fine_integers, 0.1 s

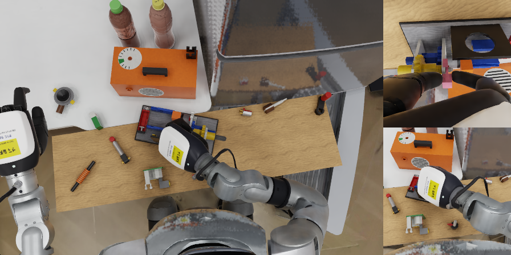R 272 30 101, 49 -13 -86, 28 96 2, 13, tips -19 107 184, -18 134 192, -18 100 111, -38 101 108, -57 106 101. L 321 355 289, 81 0 -59, 58 10 81, 35, tips 10 96 192, 12 148 197, 12 102 112, 31 108 109, 49 113 101. Camera 117 22 891, 21 -1 -98, -5 -100 0
27223,2976,10139,3758,25836,-789,1335,-1887,10706,18420,-1787,13397,19201,-1822,10039,11064,-3758,10124,10751,-5673,10565,10123,32081,35550,28866,15605,17230,7991,3536,1005,9639,19163,1163,14785,19677,1235,10231,11235,3140,10799,10922,4949,11329,10124

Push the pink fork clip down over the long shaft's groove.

27241,2916,10105,3762,25842,-787,2592,-1888,10621,18472,-1821,13644,19327,-1827,10032,11085,-3756,10126,10742,-5679,10559,10143,32089,35545,28875,15614,17229,7971,3963,1005,9696,19138,1165,14715,19654,1233,10233,11230,3139,10800,10920,4948,11329,10122
